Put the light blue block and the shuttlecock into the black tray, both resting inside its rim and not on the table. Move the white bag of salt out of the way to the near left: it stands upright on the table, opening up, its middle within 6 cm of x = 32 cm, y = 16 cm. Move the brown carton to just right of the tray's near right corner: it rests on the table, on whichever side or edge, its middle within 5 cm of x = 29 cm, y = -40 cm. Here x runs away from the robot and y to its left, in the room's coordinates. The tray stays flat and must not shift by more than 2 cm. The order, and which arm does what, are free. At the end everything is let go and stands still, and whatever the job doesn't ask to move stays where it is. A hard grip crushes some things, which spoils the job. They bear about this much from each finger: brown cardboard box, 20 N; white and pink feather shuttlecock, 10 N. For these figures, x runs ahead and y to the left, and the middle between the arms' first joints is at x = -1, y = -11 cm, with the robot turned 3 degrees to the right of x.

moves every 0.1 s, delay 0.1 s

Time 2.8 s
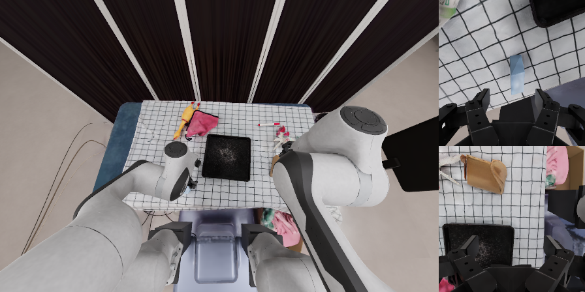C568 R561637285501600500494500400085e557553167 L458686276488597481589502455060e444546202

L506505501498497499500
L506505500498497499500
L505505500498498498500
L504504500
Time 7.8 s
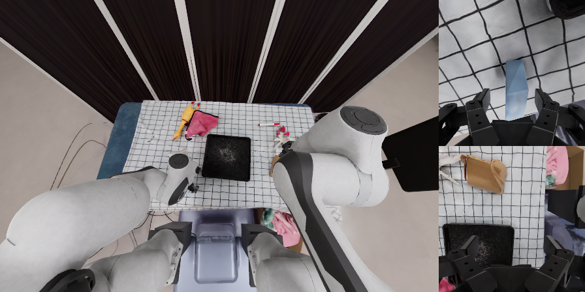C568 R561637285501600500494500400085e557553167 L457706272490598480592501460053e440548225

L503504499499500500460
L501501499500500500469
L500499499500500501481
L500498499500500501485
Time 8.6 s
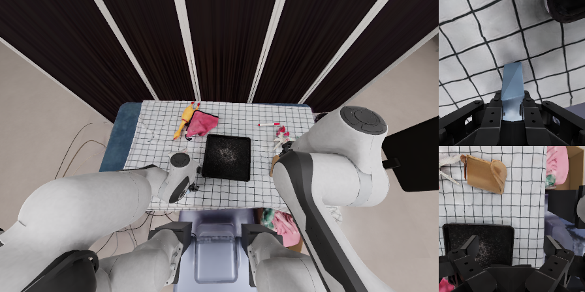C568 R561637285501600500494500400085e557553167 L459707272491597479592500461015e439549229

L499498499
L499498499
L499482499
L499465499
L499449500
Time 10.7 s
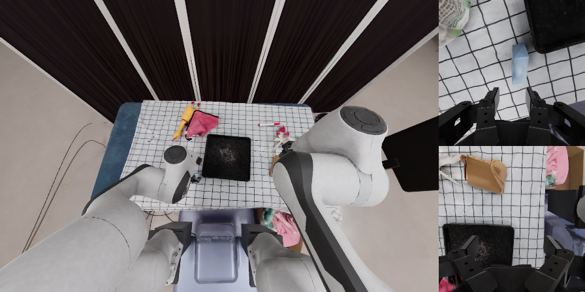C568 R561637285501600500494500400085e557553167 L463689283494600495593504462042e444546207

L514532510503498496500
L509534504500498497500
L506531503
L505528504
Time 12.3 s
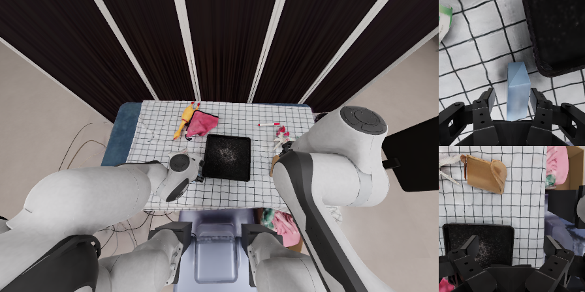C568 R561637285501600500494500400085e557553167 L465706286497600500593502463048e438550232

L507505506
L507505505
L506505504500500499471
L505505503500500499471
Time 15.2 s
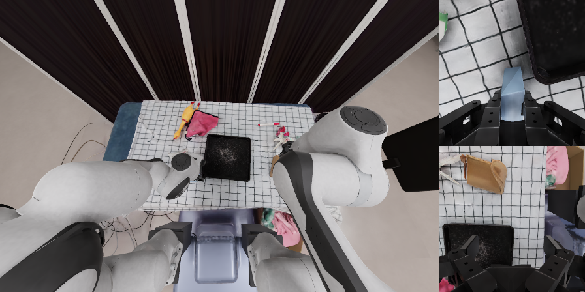C568 R561637285501600500494500400085e557553167 L467707287498600500593502463019e438551235

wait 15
L501483500500500499487
L500467499500500499487
L499452498499501499487
L494442497500502501491
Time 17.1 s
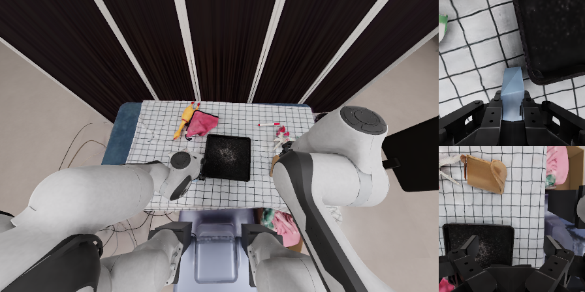C568 R561637285501600500494500400085e557553167 L468704288501600499594499465015e439550230

L492454496501503502491
L493471496502502502491
L497489494
L500501492
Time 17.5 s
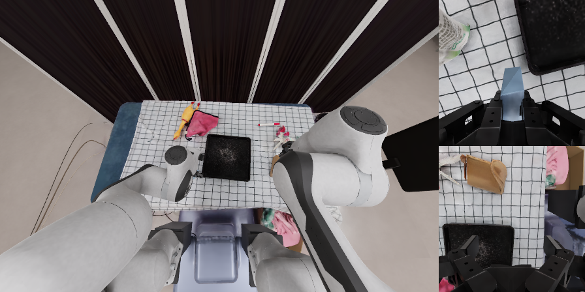C568 R561637285501600500494500400085e557553167 L466690289498600502594503465015e444546211

L503505493497502498490
L504505495497502497490
L504504497497502498490
L504503498
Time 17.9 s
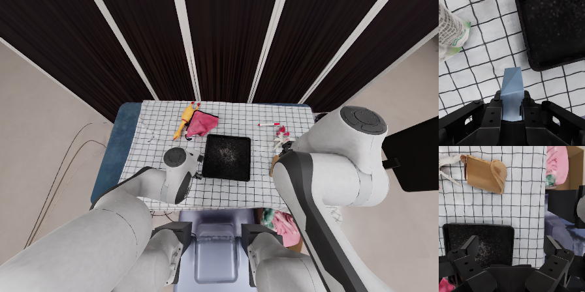C568 R561637285501600500494500400085e557553167 L466690287498600501593502464015e445546209

L503502500
L502502502
L501501503
L501501503
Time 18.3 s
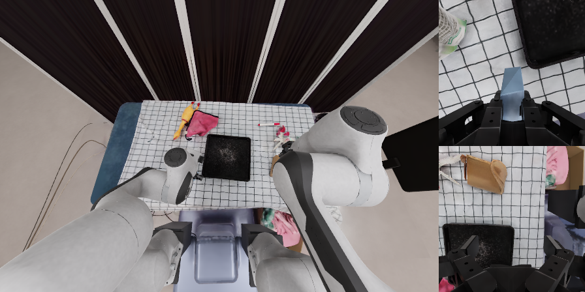C568 R561637285501600500494500400085e557553167 L466691286498600500593501463015e445546209

L501501503
L502501502
hold
hold
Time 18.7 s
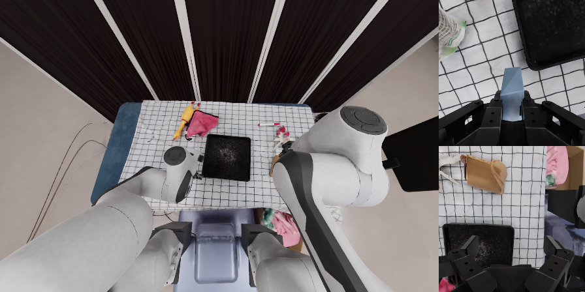C568 R561637285501600500494500400085e557553167 L466691287499600499593500463015e445546210

hold
hold
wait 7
L512499507
L525499514
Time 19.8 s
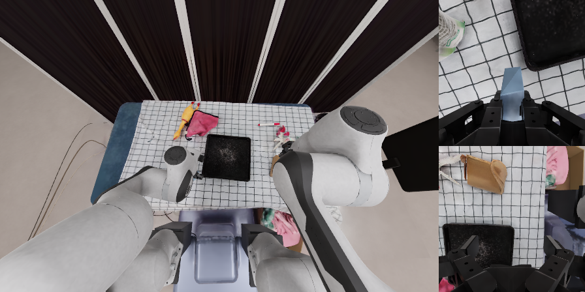C568 R561637285501600500494500400085e557553167 L467691287500600499593500463015e445546211

L533499519
L541501523
L544503525
L542505525498498498490
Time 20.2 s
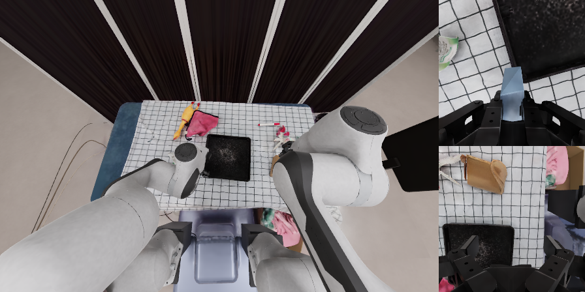C568 R561637285501600500494500400085e557553167 L475690292498600501592502462015e445547215

L542508525498498498490
L542511525498498498490
L540512523498497498490
L531522516498498498490
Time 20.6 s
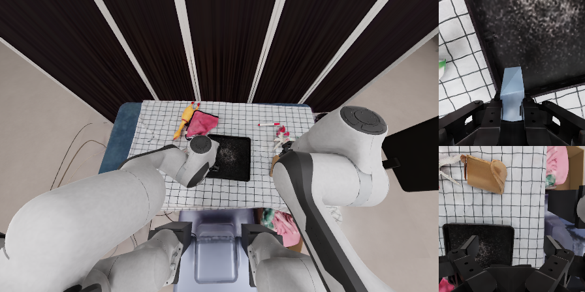C568 R561637285501600500494500400085e557553167 L487690299498600501592502462015e442549227

L521528509498498499490
L511532504
L508531502
L507526503
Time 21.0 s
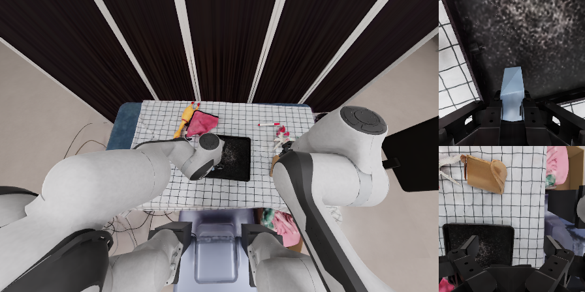C568 R561637285501600500494500400085e557553167 L492696301499600500593501462015e440552238

L507520503
L507516504
L506513504
L505513503
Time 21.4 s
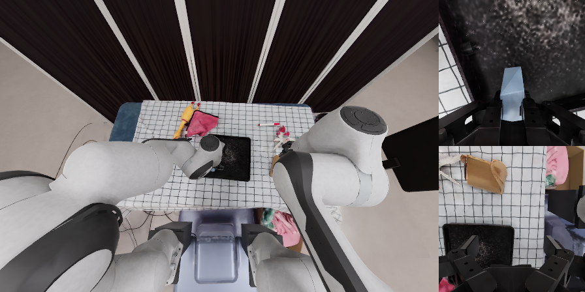C568 R561637285501600500494500400085e557553167 L492702301499600498593500463015e440555244

L505512503
L505511503
L505510503
L505508503
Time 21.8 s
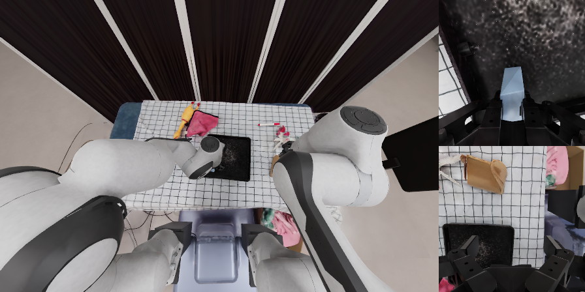C568 R561637285501600500494500400085e557553167 L492704301499600498593500463015e440557246

L505507503
L505505503
L505505503
L505504503
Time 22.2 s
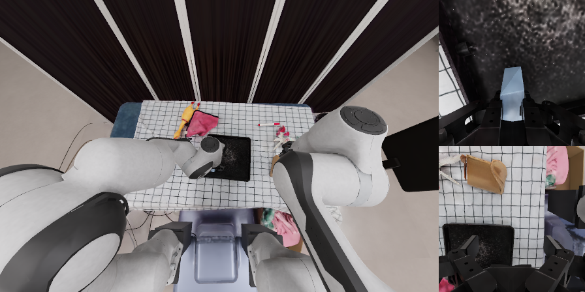C568 R561637285501600500494500400085e557553167 L493705301499600498593500463015e440557248

L505504503
L504504502501499500535
L503503501500500500535
L502502501500500500535
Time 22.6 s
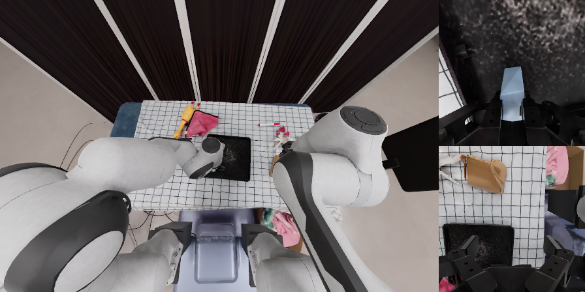C568 R561637285501600500494500400085e557553167 L493706302499600499593500463015e441558248

L500500501500500500525
L499499501500500500514
hold
hold
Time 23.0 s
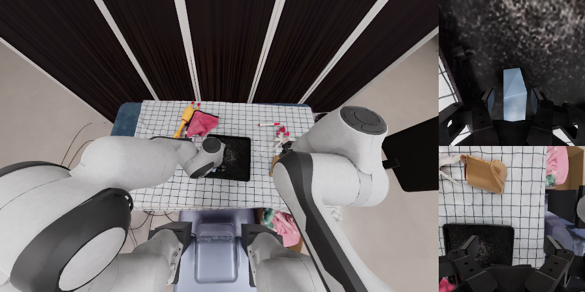C568 R561637285501600500494500400085e557553167 L494707302499600499593500463050e441558249

hold
hold
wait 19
L499478499
L499455499
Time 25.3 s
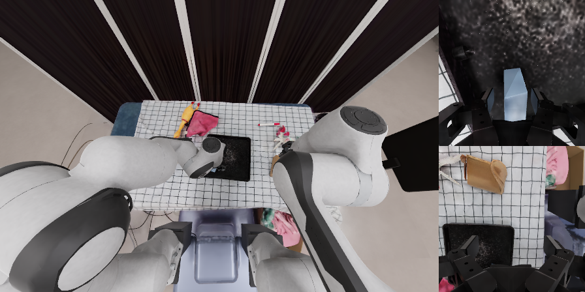C568 R561637285501600500494500400085e557553167 L494706302500600499593500463050e441557248

L496436501
L490424502
L479428503504507502535
L471435503504513502535
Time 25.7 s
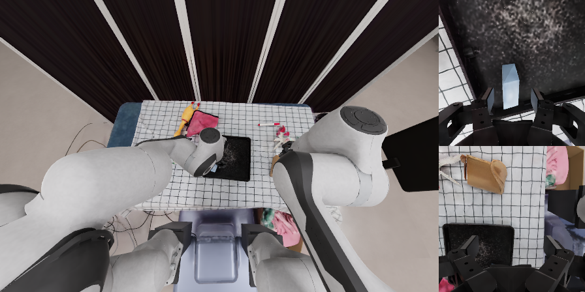C568 R561637285501600500494500400085e557553167 L495690303502600496593497462050e441552235

L462447505504519502534
L457455506503521501523
L454467508502522501511
L453475510501521500500
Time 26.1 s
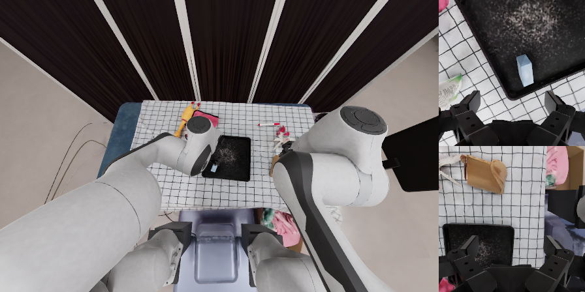C568 R561637285501600500494500400085e557553167 L484673305499600499583500444085e444547216

L463484508501516499500
L464492508500515499500
L463497509500516499500
L464499508500515499500
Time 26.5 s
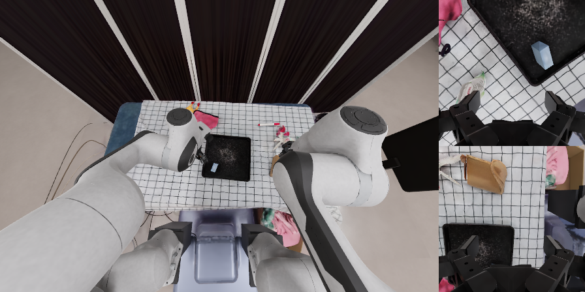C568 R561637285501600500494500400085e557553167 L471668307499600499571500429085e444546210

L459500510500516499500
L458501510501516500500
L460501510501515500500
L471501508501510501500
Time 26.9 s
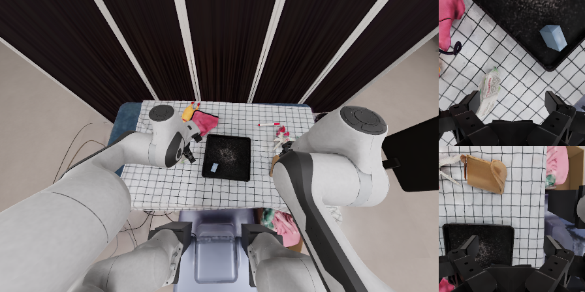C568 R561637285501600500494500400085e557553167 L459668310500600499557499418085e442546210

L475501508501509501500
L479502507501509501500
L479502507501509501500
L480503507501507502500
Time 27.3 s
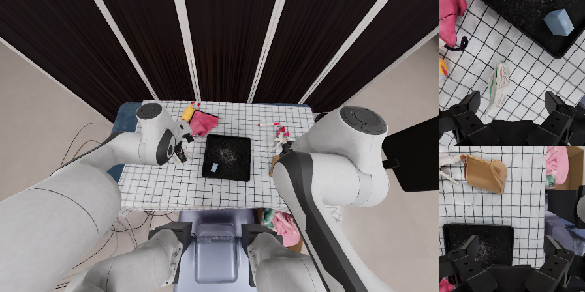C568 R561637285501600500494500400085e557553167 L453668311501600499550499413085e441546211

L481503507501506502500
L484504507501505502500
L486504507501505501500
L486504507501504501500
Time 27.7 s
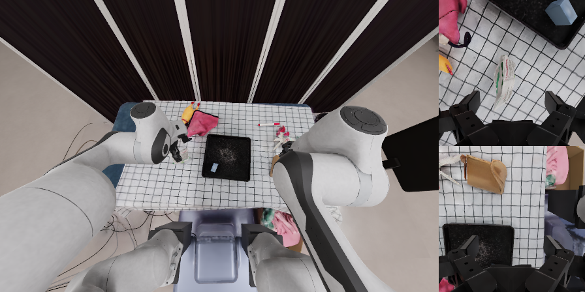C568 R561637285501600500494500400085e557553167 L448668312501600499544499410085e440546211

L486505508501504501500
L488505507501504501500
L491505507
L493505507
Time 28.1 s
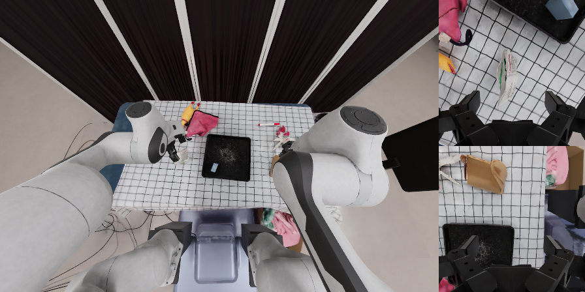C568 R561637285501600500494500400085e557553167 L445668312501600500540499408085e440546211

L495505506
L495505506
L495505506
L496505506
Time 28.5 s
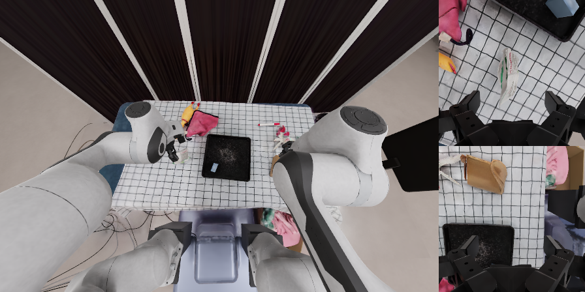C568 R561637285501600500494500400085e557553167 L445667312500600500539500408085e440546211

L499505505
L501504503
L503502502
L503500502
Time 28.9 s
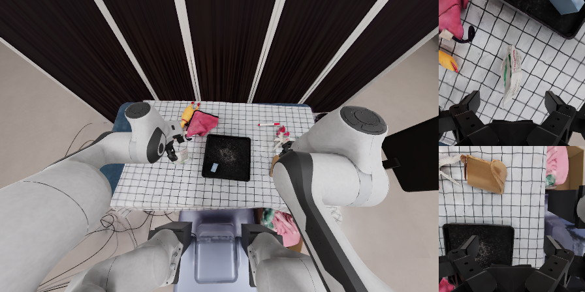C568 R561637285501600500494500400085e557553167 L443669313500600500539500408085e439546213

L503498502
L502497502
L501498502
hold
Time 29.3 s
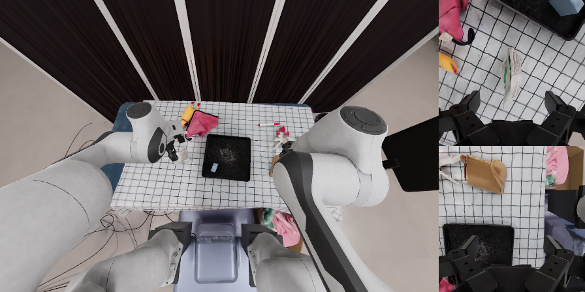C568 R561637285501600500494500400085e557553167 L444669314500600501538501408085e439546213

hold
hold
hold
hold
